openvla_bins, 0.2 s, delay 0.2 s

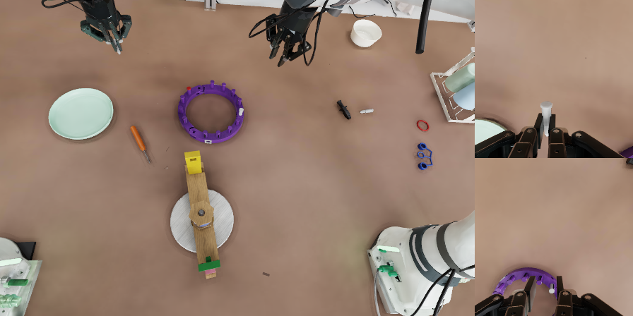R 110 -276 676, -17 38 91, 67 72 -18, 29. L -360 -336 732, -9 36 93, 95 -26 19, 10. Camera 706, 10 -39 -92

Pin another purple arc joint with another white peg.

92 121 125 127 94 124 82 159 144 121 135 148 170 1
